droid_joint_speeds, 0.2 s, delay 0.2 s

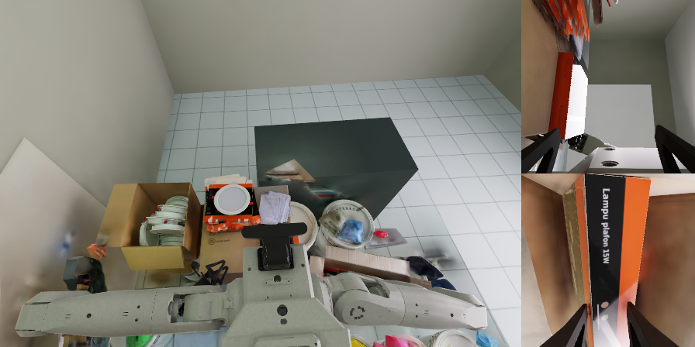R joints 40 -76 28 118 -5 -41 5, 161 -390 -254, 19 -5 -98, 94 -29 19, 35. L joints 1 104 -80 -144 131 -19 53, 191 200 119, 66 -76 0, 1 0 100, 83. Camera -102 45 1220, 57 -2 -82, -6 -100 -2

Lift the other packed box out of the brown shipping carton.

[-0.12, -0.06, 0.17, 0.02, -0.08, 0.00, -0.09, 0.60, 0.00, 0.00, 0.00, 0.00, 0.00, 0.00, 0.00, 0.06]
